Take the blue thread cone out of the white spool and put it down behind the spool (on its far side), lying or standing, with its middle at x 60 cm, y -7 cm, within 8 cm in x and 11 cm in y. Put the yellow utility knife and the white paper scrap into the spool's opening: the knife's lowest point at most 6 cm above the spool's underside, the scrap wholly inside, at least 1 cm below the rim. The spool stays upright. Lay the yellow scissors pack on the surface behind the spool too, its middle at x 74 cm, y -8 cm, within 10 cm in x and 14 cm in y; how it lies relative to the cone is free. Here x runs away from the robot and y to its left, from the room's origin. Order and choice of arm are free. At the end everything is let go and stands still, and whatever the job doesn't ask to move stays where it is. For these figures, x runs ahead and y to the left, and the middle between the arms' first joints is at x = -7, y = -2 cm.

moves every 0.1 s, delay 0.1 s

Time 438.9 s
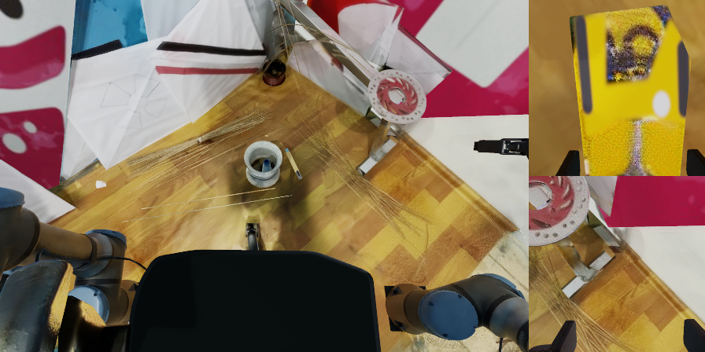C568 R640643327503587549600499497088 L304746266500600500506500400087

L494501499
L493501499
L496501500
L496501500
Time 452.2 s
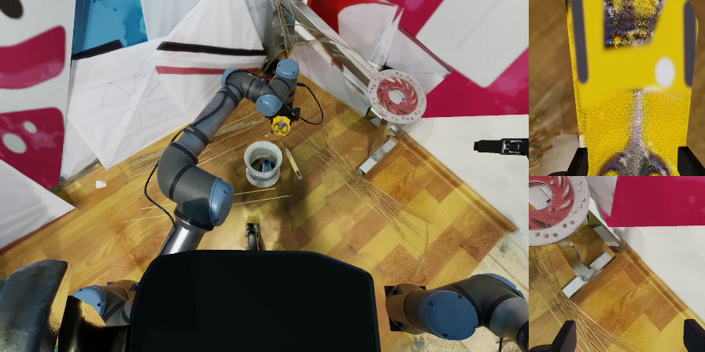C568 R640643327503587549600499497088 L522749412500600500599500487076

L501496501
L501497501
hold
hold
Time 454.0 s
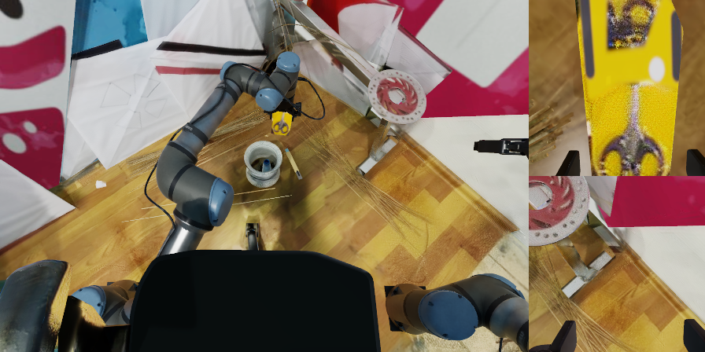C568 R640643327503587549600499497088 L522742412500600500599500487087

hold
hold
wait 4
L499498498500498500500
L496490495500494500500
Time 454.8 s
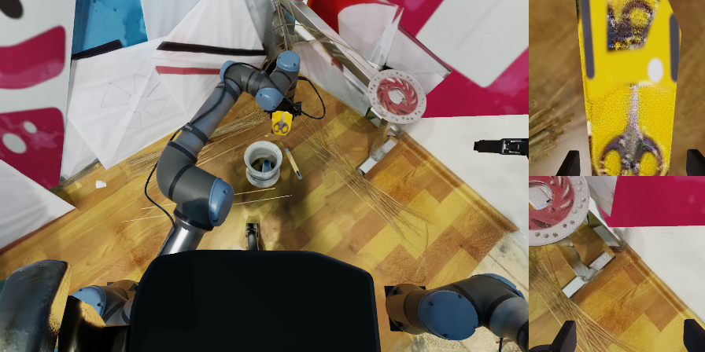C568 R640643327503587549600499497088 L522741413500600500599500487087

L492476490500488500500
L488460485501483500500
L483452478501478500500
L479449471501475500500
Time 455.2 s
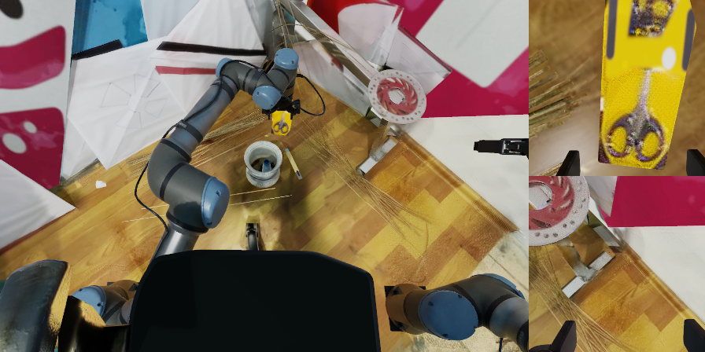C568 R640643327503587549600499497088 L519734408499600500600501502087

L475448464501473499500
L472451458501473499500
L470455455501474500500
L471463455501476500500
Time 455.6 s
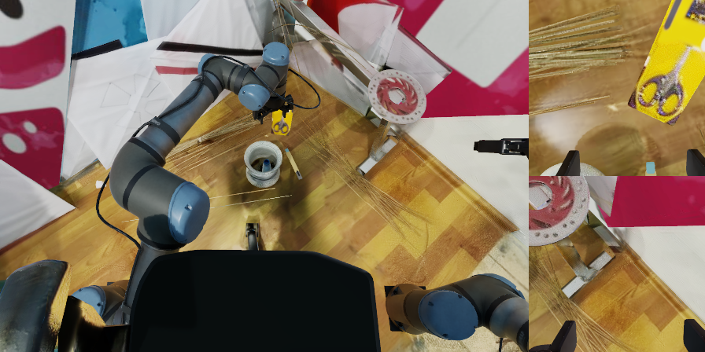C568 R640643327503587549600499497088 L510717395500600500594500535087

L474470459501479500500
L478478466501483500500
L486485479500489500500
L493492490500495500500
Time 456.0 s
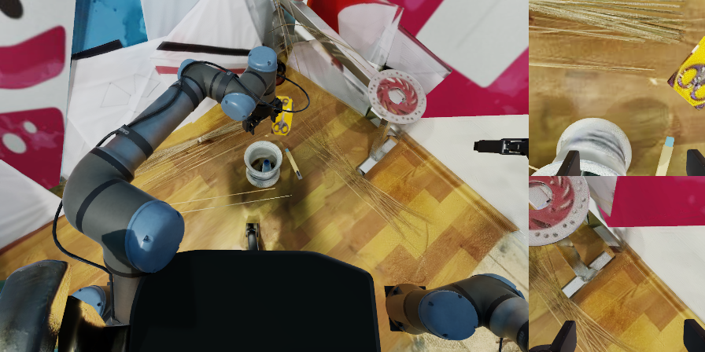C568 R640643327503587549600499497088 L501708380499600500582501557087

L498496499
L500497500
L500496500
L500497500
L500497500
L500497501
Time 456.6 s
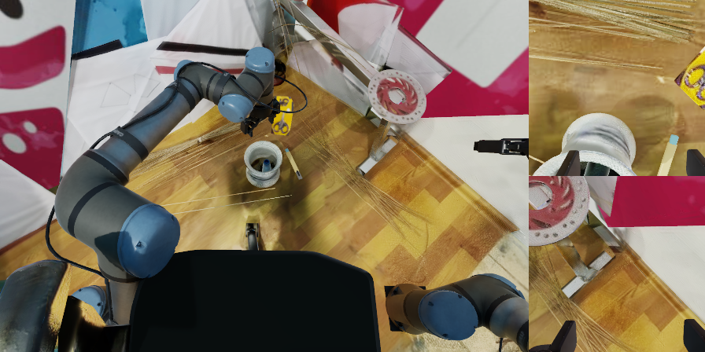C568 R640643327503587549600499497088 L500707379499600500581501559087

hold
hold
hold
hold
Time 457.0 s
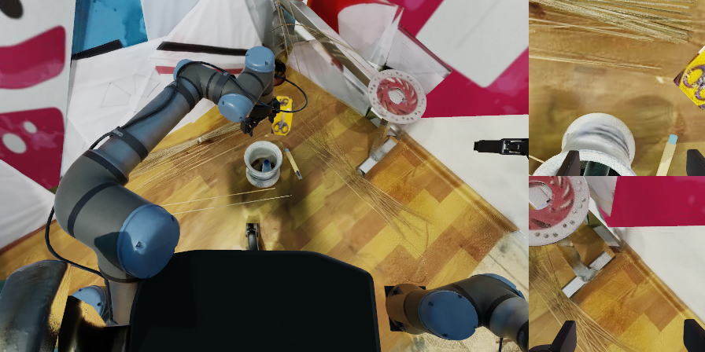C568 R640643327503587549600499497088 L500706379499600500581501559087

L504494480500497499500
L512483434500492499500
L516475391500488499500
L513478395500489500500
L505489443500494500500
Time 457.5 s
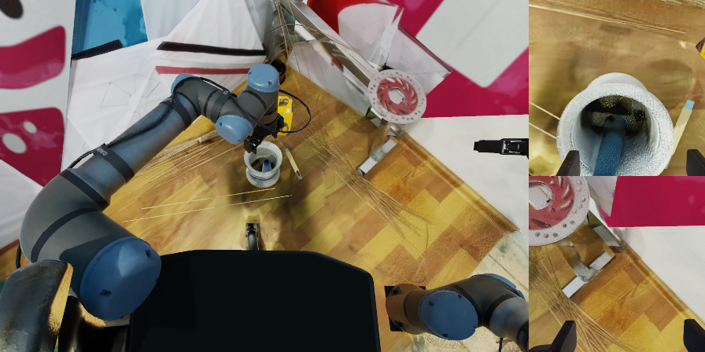C568 R640643327503587549600499497088 L503701355500600500575500567087

L502498484
hold
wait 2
L501512501
L502533501
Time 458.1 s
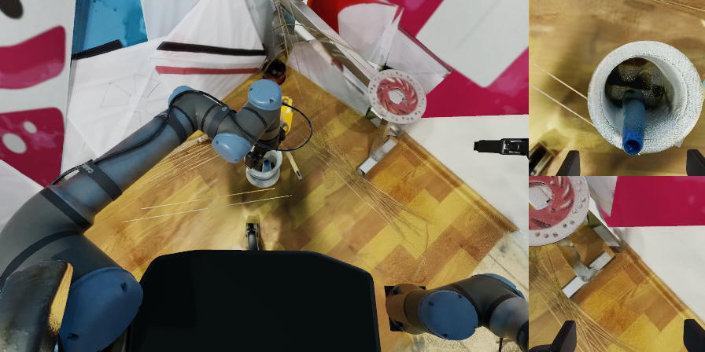C568 R640643327503587549600499497088 L504699346500600500572500569087

L502542501
L501529500
L500509499
hold
